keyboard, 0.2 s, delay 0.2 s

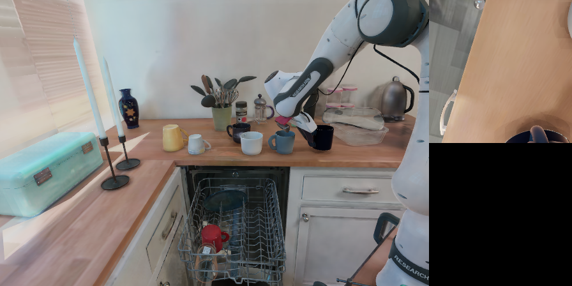R 391 401 942, 54 84 9, -22 3 98, 12. Camera 473, -3 39 92, 100 6 0

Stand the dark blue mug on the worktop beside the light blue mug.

> x12
